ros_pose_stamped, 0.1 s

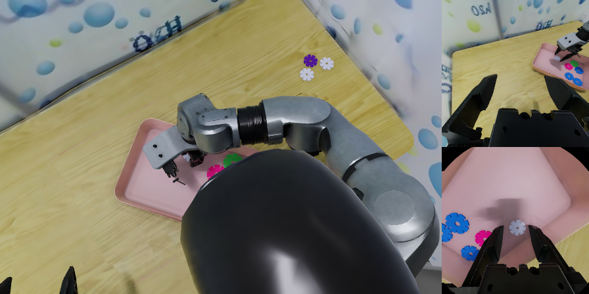R 271 15 22, -2 20 -98, 100 4 -2, 42. L 156 287 189, 78 -27 -57, -32 -95 1, 82. Camera 78 43 703, 25 -13 -96, -46 -89 0
right_pose: {position: {x: 0.2710, y: 0.0154, z: 0.0224}, orientation: {x: -0.690, y: -0.717, z: -0.064, w: 0.078}}
right_gripper: {position: 0.0419}
left_pose: {position: {x: 0.1558, y: 0.2868, z: 0.1887}, orientation: {x: 0.874, y: -0.139, z: 0.458, w: 0.081}}
left_gripper: {position: 0.0818}

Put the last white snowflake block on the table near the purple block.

right_pose: {position: {x: 0.2719, y: 0.0097, z: 0.0110}, orientation: {x: -0.693, y: -0.716, z: -0.056, w: 0.068}}
right_gripper: {position: 0.0420}
left_pose: {position: {x: 0.1558, y: 0.2869, z: 0.1888}, orientation: {x: 0.874, y: -0.140, z: 0.458, w: 0.080}}
